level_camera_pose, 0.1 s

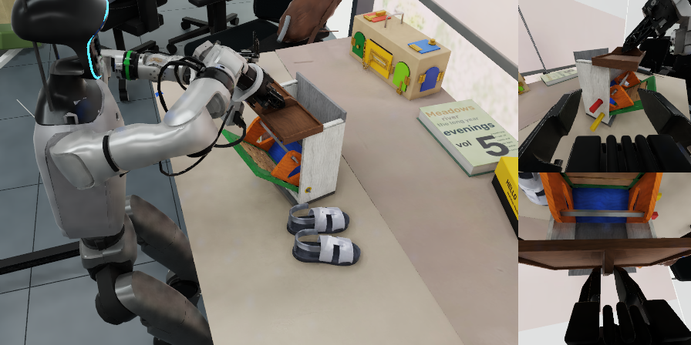R 41 539 816, 61 71 35, -48 -2 88, 18. L -51 585 933, 85 -2 -53, -53 0 -85, 79. Camera 767, 0 67 75, 100 0 0
R510635454561571535452498588018 L487646483585498447447500415079

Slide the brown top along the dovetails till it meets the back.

R507634452561572534451500587017 L487646483585498447447500415080
